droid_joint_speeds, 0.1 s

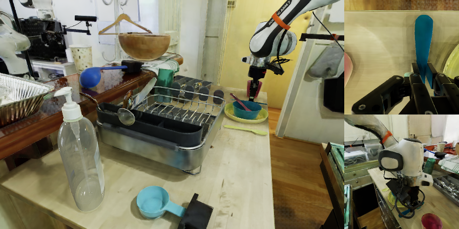R joints -40 18 -3 -127 2 144 -47, 399 -371 31, -2 2 -100, -3 100 2, 14. Camera 392 585 378, 37 -81 -45, -91 -42 2

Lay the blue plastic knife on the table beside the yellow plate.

[-0.02, 0.03, 0.02, 0.01, 0.04, 0.01, -0.03, 1.00]
